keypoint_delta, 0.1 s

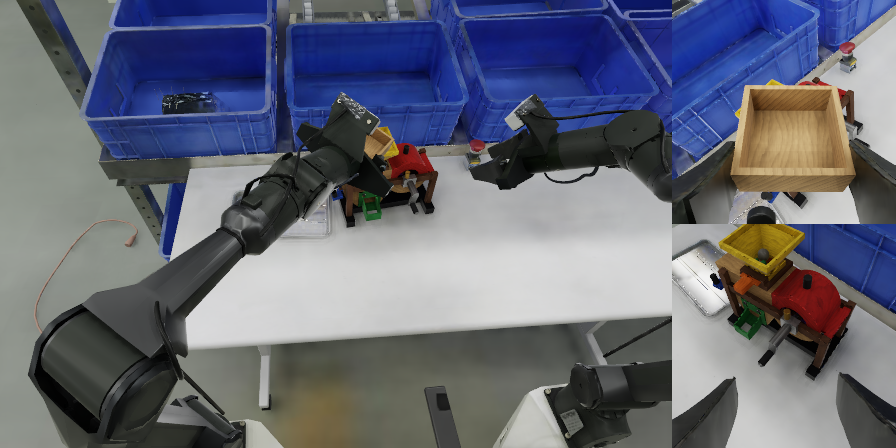R 264 482 526, -59 64 50, 65 0 76, 59. L 41 432 502, 39 45 80, 79 27 -54, 61. Camera 733, 0 78 63, 100 0 0

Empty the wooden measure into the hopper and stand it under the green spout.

R500500500497500496503501503 L484509493517420523522471501
